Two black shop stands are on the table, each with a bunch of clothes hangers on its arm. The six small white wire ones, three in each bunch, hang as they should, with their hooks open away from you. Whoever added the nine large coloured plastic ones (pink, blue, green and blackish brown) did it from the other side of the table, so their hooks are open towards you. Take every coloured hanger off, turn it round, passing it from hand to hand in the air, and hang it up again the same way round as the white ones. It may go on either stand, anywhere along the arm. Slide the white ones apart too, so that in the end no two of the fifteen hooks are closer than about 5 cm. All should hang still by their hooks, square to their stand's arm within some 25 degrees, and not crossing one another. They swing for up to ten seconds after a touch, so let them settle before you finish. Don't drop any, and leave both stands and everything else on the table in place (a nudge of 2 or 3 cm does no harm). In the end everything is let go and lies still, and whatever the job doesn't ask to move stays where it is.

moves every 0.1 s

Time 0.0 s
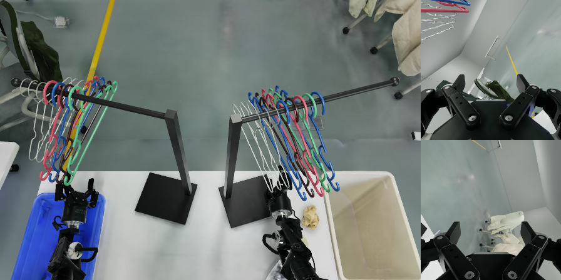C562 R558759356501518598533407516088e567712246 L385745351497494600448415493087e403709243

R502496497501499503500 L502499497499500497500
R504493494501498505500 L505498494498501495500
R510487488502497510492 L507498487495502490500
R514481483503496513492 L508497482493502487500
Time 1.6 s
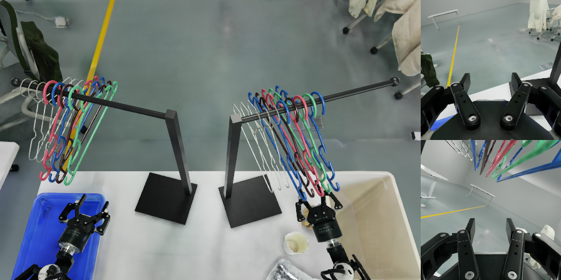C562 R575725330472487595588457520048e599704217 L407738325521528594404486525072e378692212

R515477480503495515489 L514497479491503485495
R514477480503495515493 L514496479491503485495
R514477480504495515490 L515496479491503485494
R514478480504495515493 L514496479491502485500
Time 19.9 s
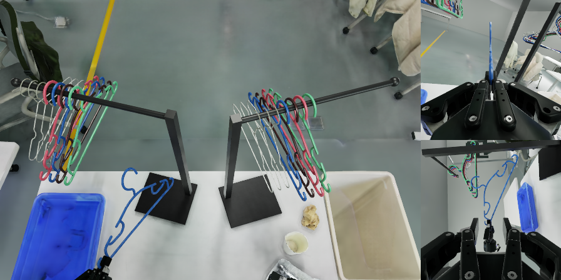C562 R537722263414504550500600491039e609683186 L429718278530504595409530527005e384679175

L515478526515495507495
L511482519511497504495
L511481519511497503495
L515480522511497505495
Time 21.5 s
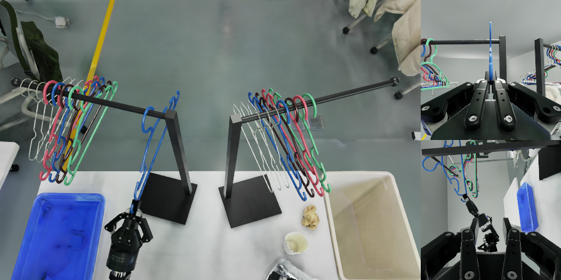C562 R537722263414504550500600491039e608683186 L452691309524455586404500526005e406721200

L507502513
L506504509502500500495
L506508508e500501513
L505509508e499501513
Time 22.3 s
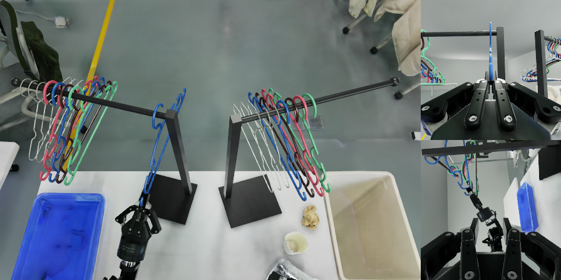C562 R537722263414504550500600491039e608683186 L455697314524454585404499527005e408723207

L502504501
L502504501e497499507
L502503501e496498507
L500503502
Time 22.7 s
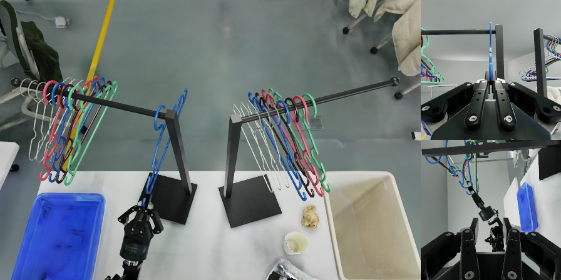C562 R537722263414504550500600491039e608683186 L456699315524453585404499527005e408723209

hold
hold
hold
hold
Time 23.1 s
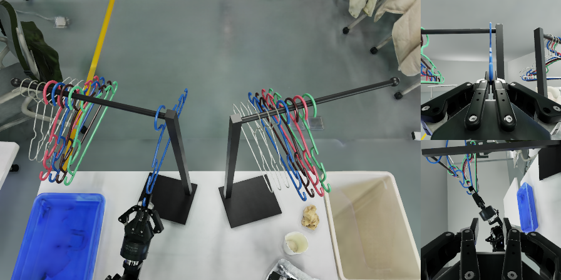C562 R537722263414504550500600491039e608683186 L456699315524453585404499527005e408723209

hold
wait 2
L503503499500500499495
L507506499500500498495
L505507499
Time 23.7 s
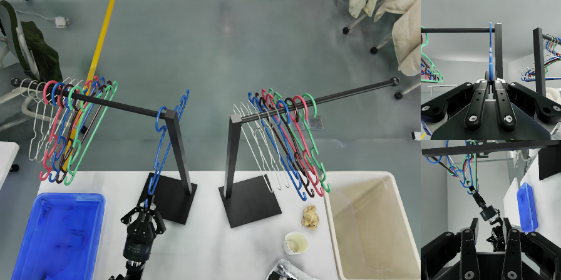C562 R537722263414504550500600491039e608683186 L458701315523452585404500527005e410724209

L501506500
L499504500500499499517e496498504
L500502500500500500517e496498504
L500500501500500501513
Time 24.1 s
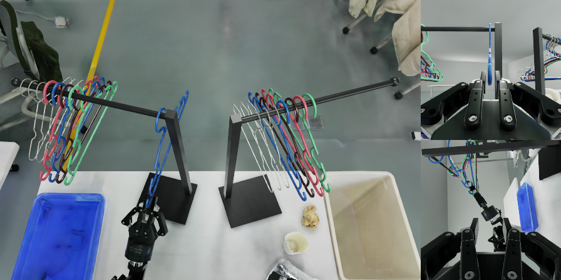C562 R537722263414504550500600491039e608683186 L458702314523452585404501526020e410724210

hold
hold
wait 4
L498502496
L497504492
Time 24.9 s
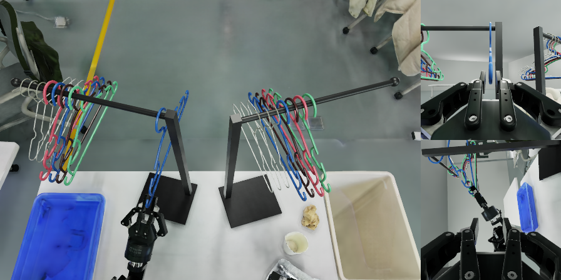C562 R537722263414504550500600491039e608683186 L458703314522452585403501526021e409723209

L496509482
L496514475
L482512483
L468506495498499500500
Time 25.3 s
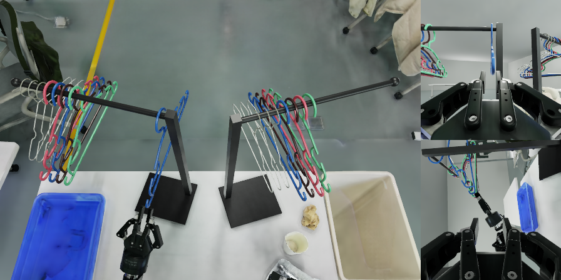C562 R537722263414504550500600491039e608683186 L452706307522452585403502526021e407722203

L474502500
L476500502
L469498506499499501500
L467496507
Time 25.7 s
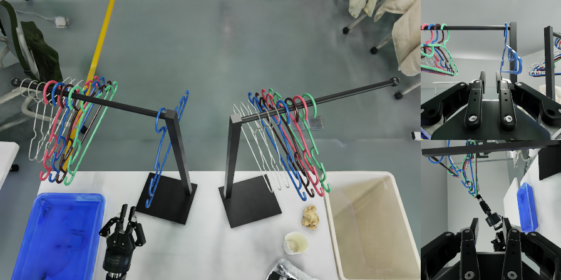C562 R537722263414504550500600491039e608683186 L440706309521454586403502524021e399717203

L469495507500499501500
L467496508
L468497508500499501500
L468496509
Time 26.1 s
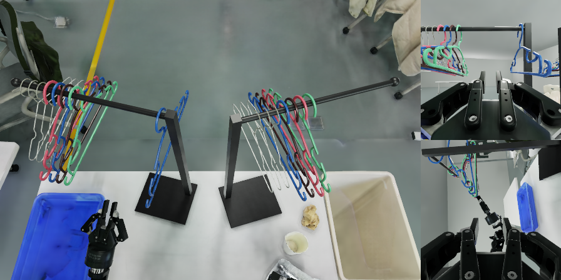C562 R537722263414504550500600491039e608683186 L427705312519455587403502523021e392711204

L466496509500499501500e491491501
L467496508e495495499
L468500507
L469499508500499501500
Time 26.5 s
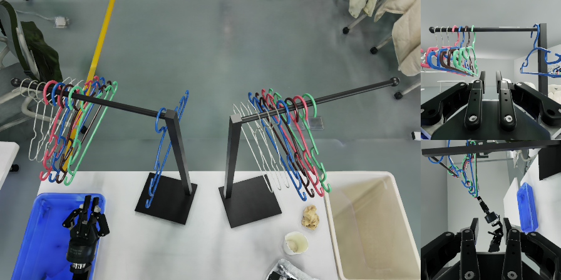C562 R537722263414504550500600491039e608683186 L414705315518455587402502522021e389708205

L473496508
L481497505501499500500e504505499
L485497504e508509496
L487503503
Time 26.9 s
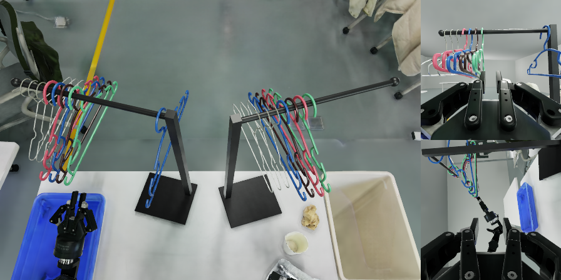C562 R537722263414504550500600491039e608683186 L406703318518454587402501521021e389708206

L488502503
L490499503
L492497502e508509498
L493497502e511511497
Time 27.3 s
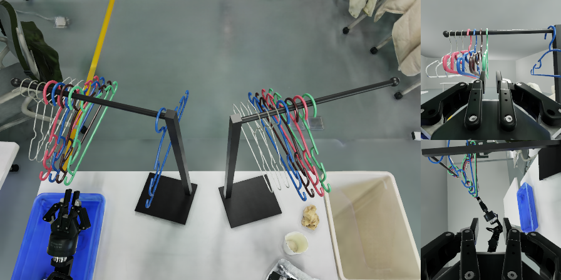C562 R537722263414504550500600491039e608683186 L402702319518454587402501521021e390709206

L495504501500499499500
L495502501
L495499501
L495498501
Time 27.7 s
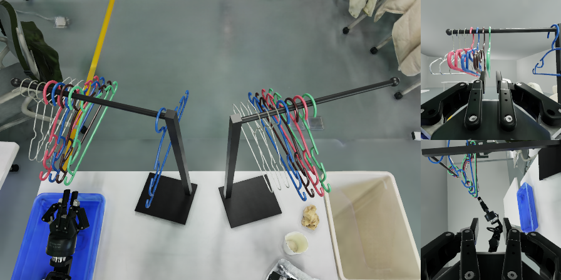C562 R537722263414504550500600491039e608683186 L400704319517455587402501520021e391711206

L497498501e506506499
L499498501e506506498
L502502500
L501502500
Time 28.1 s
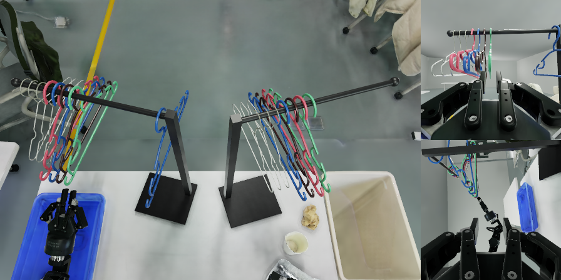C562 R537722263414504550500600491039e608683186 L400703319517454587402501520021e393712206

hold
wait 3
L501498504
L502495507
L503492512
